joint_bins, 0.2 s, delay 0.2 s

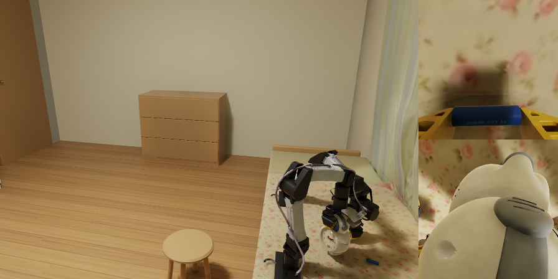R joints 37 79 69 -78 0 82, 184 -169 162, 2 4 -100, -71 -70 -4, 88. L joints -50 132 107 -69 1 107, 272 -18 27, -5 5 -100, -39 92 6, 49. Camera -82 -1403 900, -23 93 -30, 97 24 0

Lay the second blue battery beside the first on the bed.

128 128 128 128 128 128 208 138 127 125 133 163 106 121
